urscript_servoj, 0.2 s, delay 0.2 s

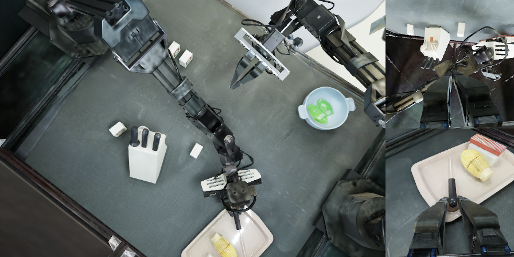R joints -7 51 -16 -94 31 113, 183 187 19, 59 66 -46, 74 -67 0, 13. L joints -30 42 -20 59 100 48, -62 -8 144, 91 -13 -40, 5 98 -19, 0. Camera 159 27 763, -12 -8 -99, -58 81 0
servoj([-0.1170, 0.8820, -0.2827, -1.6396, 0.5441, 1.9787]) # right
rq_move(202) # right
servoj([-0.5260, 0.7351, -0.3425, 1.0263, 1.7380, 0.8312]) # left
rq_move(255) # left

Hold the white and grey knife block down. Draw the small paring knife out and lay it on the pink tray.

servoj([-0.1150, 0.8717, -0.2892, -1.6398, 0.5483, 1.9782]) # right
rq_move(255) # right
servoj([-0.5313, 0.7251, -0.3389, 1.0244, 1.7333, 0.8309]) # left
